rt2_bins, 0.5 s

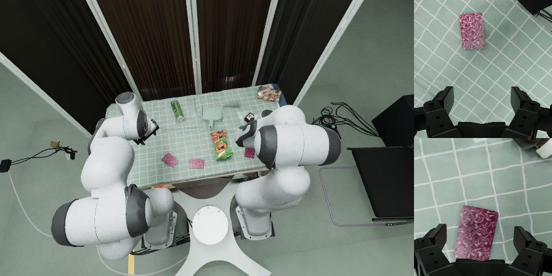R 358 -305 77, 9 2 -100, -14 -99 -3, 74. L 356 266 233, -1 0 -100, -69 73 0, 64. Camera -164 -11 1188, 46 -2 -89, -8 -100 -2

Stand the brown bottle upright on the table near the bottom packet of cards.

0 185 79 139 129 81 210 2 128 128 128 128 128 128 63
